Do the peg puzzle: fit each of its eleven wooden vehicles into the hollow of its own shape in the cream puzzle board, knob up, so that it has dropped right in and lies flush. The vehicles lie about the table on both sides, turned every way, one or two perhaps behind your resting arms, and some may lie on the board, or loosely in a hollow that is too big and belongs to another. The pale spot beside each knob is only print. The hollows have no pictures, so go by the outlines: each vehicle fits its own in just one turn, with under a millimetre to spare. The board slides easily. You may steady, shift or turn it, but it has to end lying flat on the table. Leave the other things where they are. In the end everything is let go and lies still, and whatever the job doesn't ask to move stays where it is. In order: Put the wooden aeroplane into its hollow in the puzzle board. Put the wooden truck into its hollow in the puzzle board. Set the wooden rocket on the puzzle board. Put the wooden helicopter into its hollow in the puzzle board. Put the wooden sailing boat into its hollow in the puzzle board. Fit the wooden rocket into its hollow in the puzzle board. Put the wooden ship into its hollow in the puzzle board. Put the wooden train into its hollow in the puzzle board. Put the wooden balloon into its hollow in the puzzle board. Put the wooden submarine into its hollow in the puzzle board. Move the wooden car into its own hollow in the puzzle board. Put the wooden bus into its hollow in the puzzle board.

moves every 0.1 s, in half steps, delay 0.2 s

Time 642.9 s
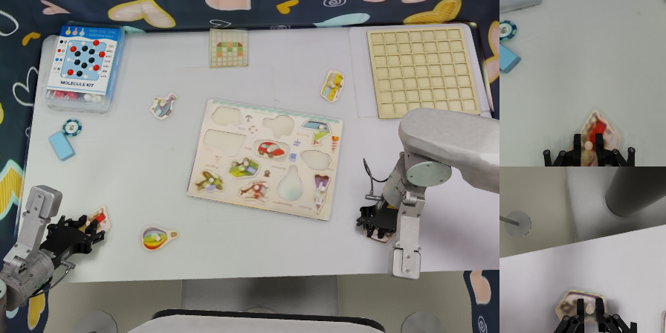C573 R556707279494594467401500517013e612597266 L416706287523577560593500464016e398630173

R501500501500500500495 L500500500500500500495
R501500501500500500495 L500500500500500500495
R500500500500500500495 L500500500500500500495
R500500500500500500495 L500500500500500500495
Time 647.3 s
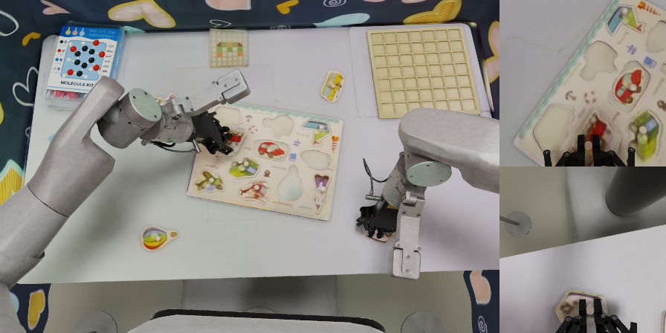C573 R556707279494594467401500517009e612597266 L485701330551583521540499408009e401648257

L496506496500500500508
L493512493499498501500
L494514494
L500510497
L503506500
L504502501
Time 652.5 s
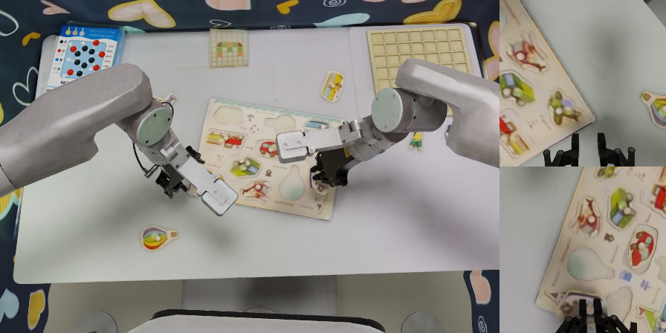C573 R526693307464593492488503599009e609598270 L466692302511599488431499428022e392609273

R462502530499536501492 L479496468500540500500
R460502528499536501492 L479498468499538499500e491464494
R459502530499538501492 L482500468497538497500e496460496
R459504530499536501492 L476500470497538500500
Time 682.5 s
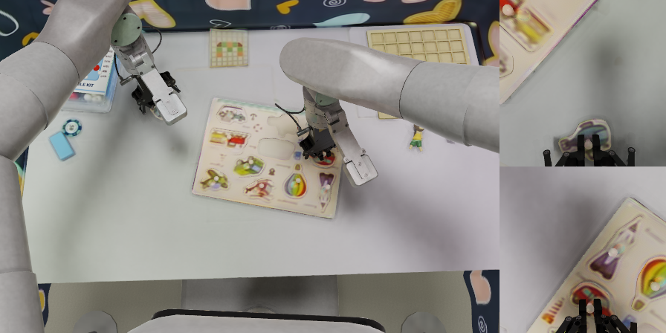C573 R533705319516597480410506457009e572598291 L450706349510598485418500443009e424606292

R500502503
R501504501
R501506501
R503508500
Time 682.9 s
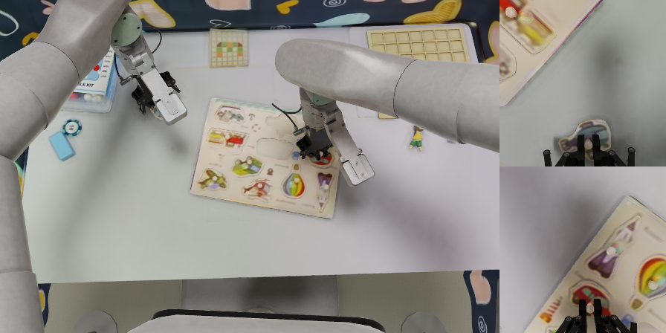C573 R532706320516597481410506457009e570597291 L450706349510598485418500443009e424606292

R503508497
R501508496
R501506496
R501504496
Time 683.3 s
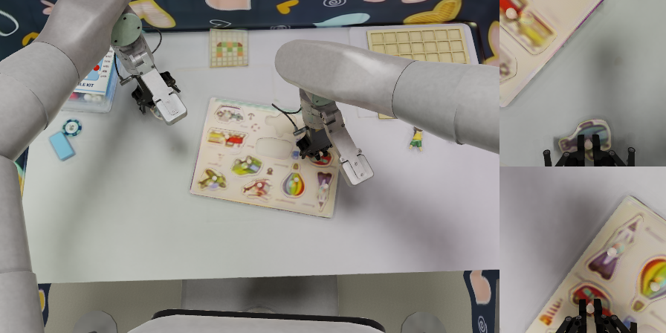C573 R532706320516597481410506457009e570598291 L450706349510598485418500443009e424606292

R503504497
R501504499
R500504497
R501504496
R501504496
R503504497
R503504497499500499514 L500482500500500500490
R501504496499500499514 L500464500
R500488497500500500510 L506460503501484499492
R500472494 L513466501500468497492
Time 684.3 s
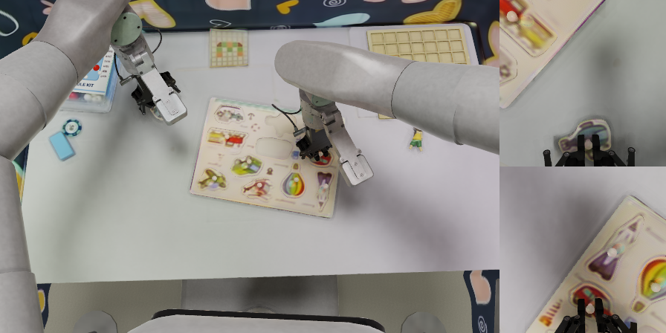C573 R533707320516597481410507457015e570597291 L450704349509598485417499444009e423605291

R517460494500510500500 L524474496499464499492
R531454497500520500500 L535476496499464499493
R552454493500520500500 L540480494499468499493
R564454490500516500500 L533482496499474499493
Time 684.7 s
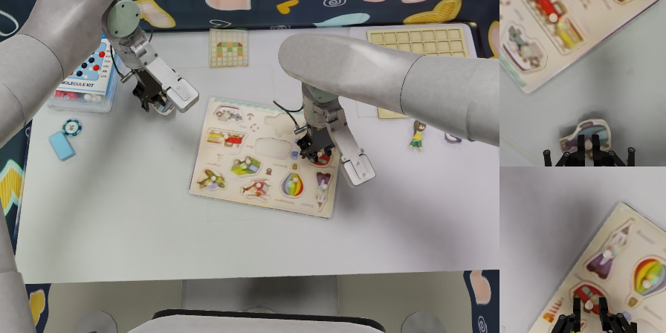C573 R533701318514597479408505461022e573593290 L454699349513598487432500427009e419600290

R566456487500516500500 L530484496500476497493
R568464486500516500500 L530486496500476497493
R573470483501516501500e578488462 L531488494499476499493
R573474480501518501500e579496457 L533490496499476499493
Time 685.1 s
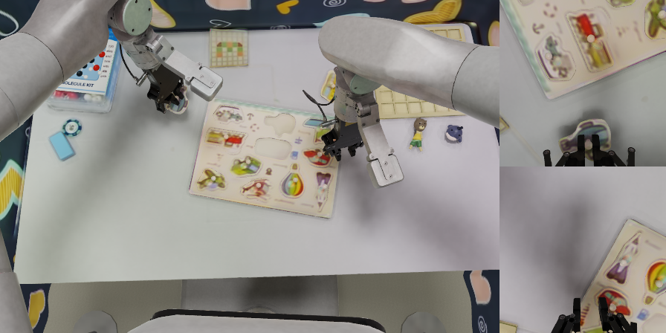C573 R543693316511597477404504472022e583586286 L460696347517598490448500414009e418597290

R569480479500518503500 L533490496501476499493
R569484479500518503500 L534492494501476499493
R572486479499516501500 L534492494500476497493e506486500
R575496476499518501500 L537492494500474497493e507488501
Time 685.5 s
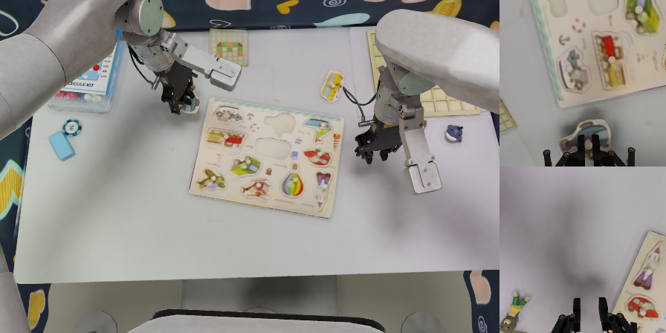C573 R557688312507597477402503483022e597584278 L467694347519598493465500406009e418596290

R576504474499520501500e563520445 L537494494500472500493
R561508476499516501500e552524453 L533496493499478499493
R538516479499518504500 L538496493499476499493
R530524479500522503500 L544496493500468497493
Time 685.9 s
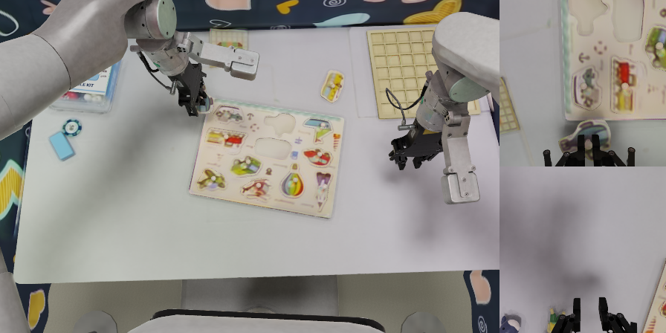C573 R571688308503597476400502495022e608584270 L473693346521598497484500401009e418594290

R520518486500514503500 L554498489500466497493
R508508489 L551500489500464497493
R501502496 L552502487500464497493
L552502487500466497493
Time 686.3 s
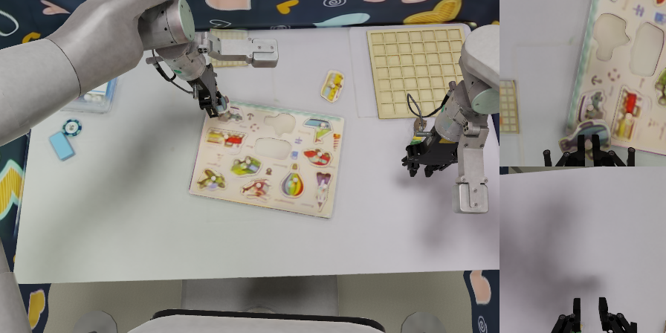C573 R576691306499597476400500505022e613587265 L482692345522597503508501400009e419595290

L555504487499466496493
L555504487499464496493
L554508486500464497493
L557508486499466496493
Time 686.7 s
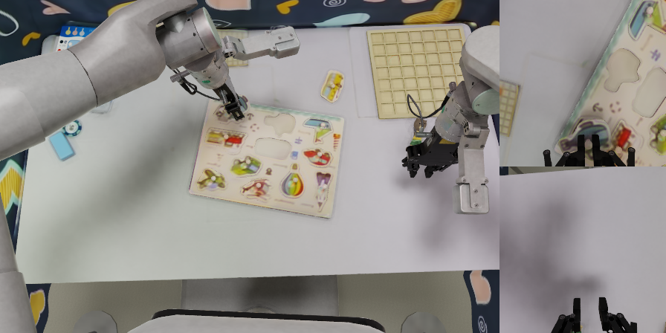C573 R576691305498597476400500505022e613587265 L491693344522597509535501406009e421602291

L557510483499466496493
L557512486499464496493e531548500
L555516484499464496493e535528504
L547514493501464499493
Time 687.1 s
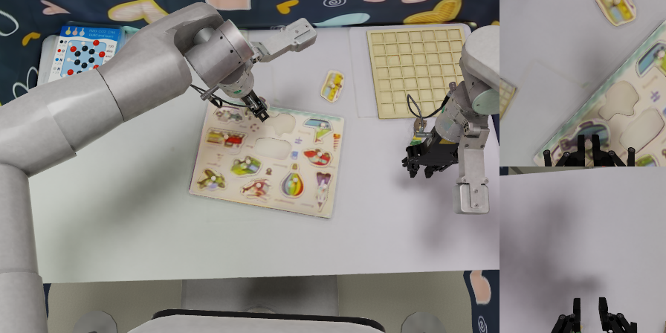C573 R576691305498597476400500505022e613587265 L501694342520597516559501419009e424614291

L530510493501480499493
L527510493501480499493
L525510497501472499493e527492507
L527512493499478499493e527490507
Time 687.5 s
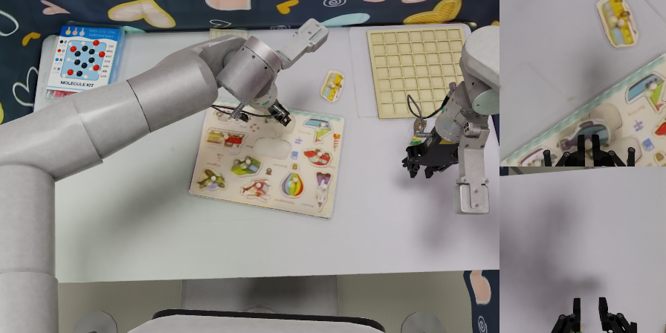C573 R576691305498597476400500505022e613587265 L509696341517596520575501433009e430618291

L514510503501476501493
L511510503503470500493
L510510496501480499493
L507512496500492500493e506526494
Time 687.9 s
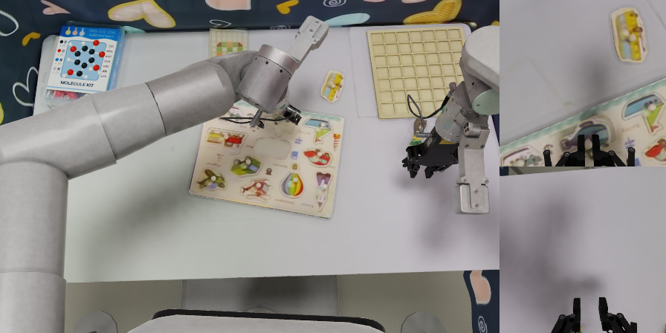C573 R576691305498597475400500505022e613587265 L512698340513596524586501449009e434618292

L504514499e504528493
L504518496
L501516499
L501510499
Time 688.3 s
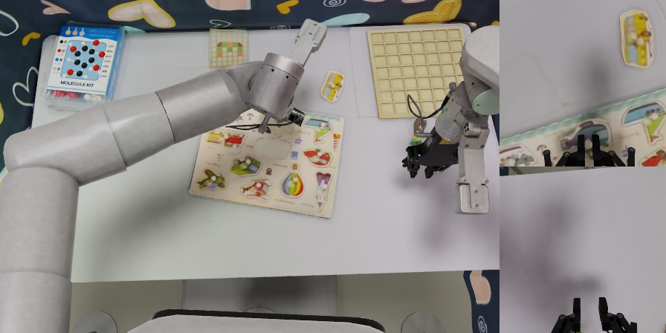C573 R576691305498597475400500505022e613587265 L513701340511596525589501455009e436622291

L501506499
hold
hold
hold
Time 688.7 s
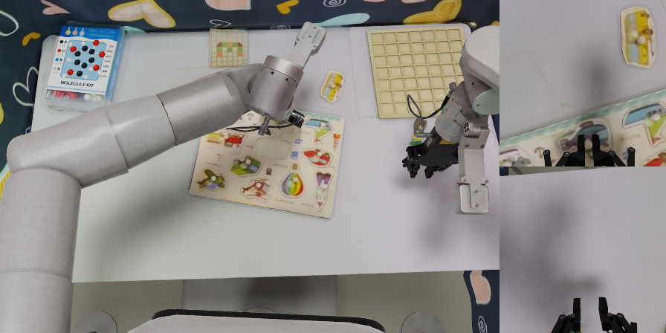C573 R576691305498597475400500505022e613587265 L514702340512596525589501455009e436623291

L500508494501500499508
L500512489
L499510487
L499508496
L497508500
L496508499
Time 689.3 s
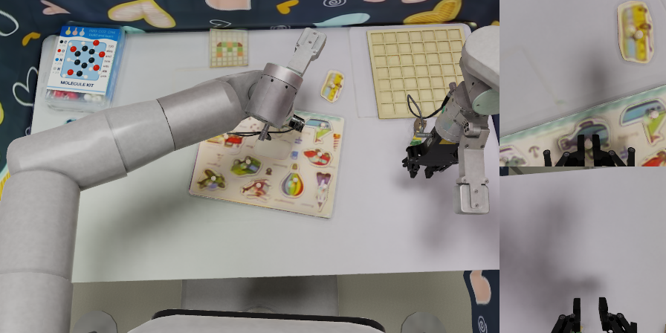C573 R576691305498597475400500505022e613587265 L514704338512596526589501454009e436624290

L497504497
L497502497e497514494
L497502494e496514496
L500504494
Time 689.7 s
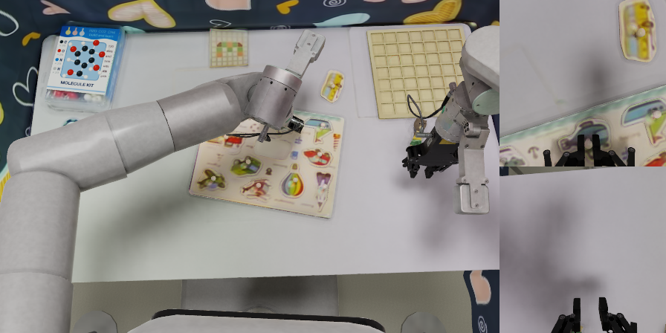C573 R576691305498597475400500505022e613587265 L513705338512596526589501455009e436625290

L499504499
L499506499
L499506499
L497508497
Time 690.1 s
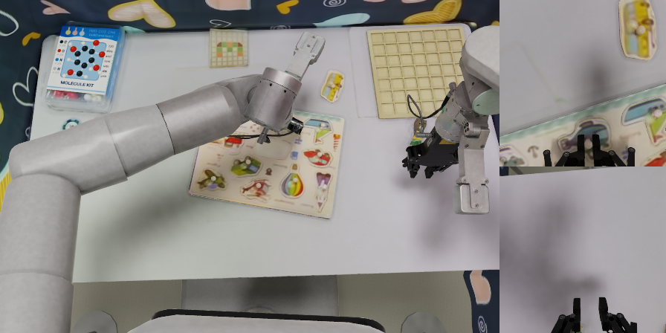C573 R576691305498597475400500505022e613587265 L513705337512596526589501454009e435626289

L496508496
L496508496
L497506497
L497506497
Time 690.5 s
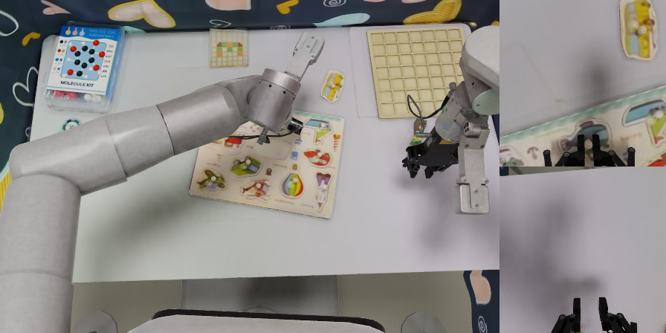C573 R576691305498597475400500505022e613587265 L513706337513596526589501455009e435626289

L497504497
L497504497
L497504497
L497504497
L497504497
R494500509501518499500 L497504497500498500514
R487502518501534499500 L497504497500498500514
R480500537501538499500 L499486499500500500510
R473500550503538497500 L499470499
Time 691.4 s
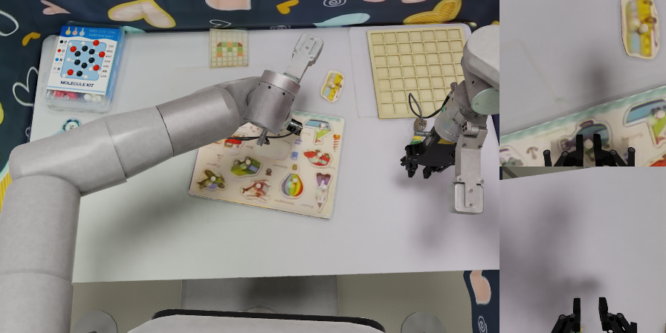C573 R575691306496597476401499514022e612587265 L513706337512596526589501455015e435627289

R472500554503538497500 L486458506
R469500551501538499500e477510526 L476452513
R473500547501534499500 L453454516
R473500541501528499500 L442454516
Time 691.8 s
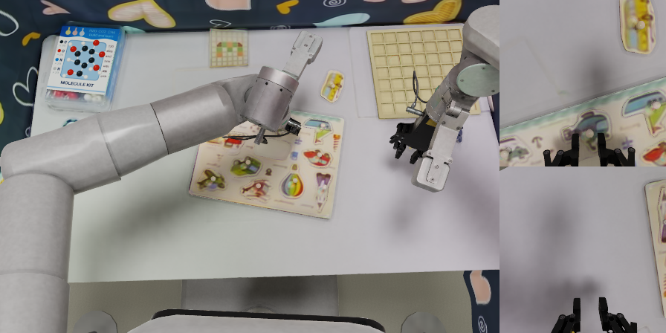C573 R570691315490597479409500542022e609587269 L511702336512596525589501455022e432625289

R476500535501524499500 L441456517
R476498535501524499500 L439460519
R476498535501526499500 L435464517
R476498535501526499500 L435468517
